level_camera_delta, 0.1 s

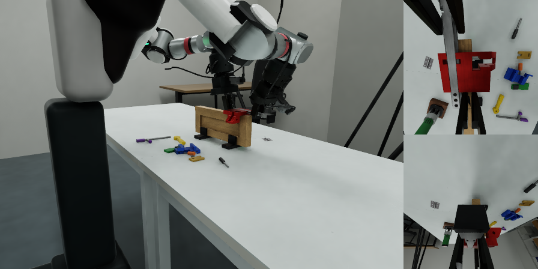R 200 184 1048, -21 94 26, -79 0 -62, 22. L 100 175 1127, 23 93 -29, -79 0 -61, 0. Camera 328, 0 25 97, 100 0 0

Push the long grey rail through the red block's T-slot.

R500500500500500500491 L500500500
